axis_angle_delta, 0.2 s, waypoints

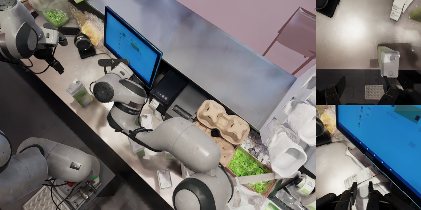R 420 447 217, 46 42 -78, 68 -73 0, 24. L 238 658 285, 0 0 -100, 0 -100 0, 71. Camera 155 -29 1106, 28 26 -92, 67 -74 0

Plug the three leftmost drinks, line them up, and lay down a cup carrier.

right position: -0.1 -0.2 0.6; rotation: -0.72 0.69 -0.01 0.6; gripper: 3.2
left position: 0.0 0.0 0.0; gripper: 7.1
